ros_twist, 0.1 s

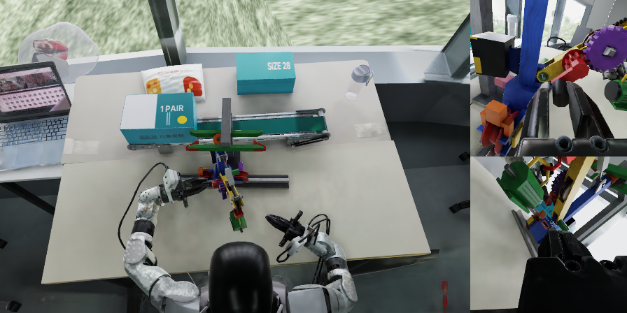R 249 -86 91, 47 86 20, 48 -44 76, 0. L 348 104 129, 27 -96 -1, -95 -27 18, 15. Camera -30 8 1063, 45 0 -90, -3 -100 -2

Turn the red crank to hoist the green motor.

right_twist: {linear: {x: 0.000, y: 0.000, z: 0.000}, angular: {x: 0.00, y: 0.00, z: 0.00}}
right_gripper: {position: 0.000}
left_twist: {linear: {x: 0.007, y: 0.004, z: 0.004}, angular: {x: 0.00, y: 0.00, z: 0.00}}
left_gripper: {position: 0.000}
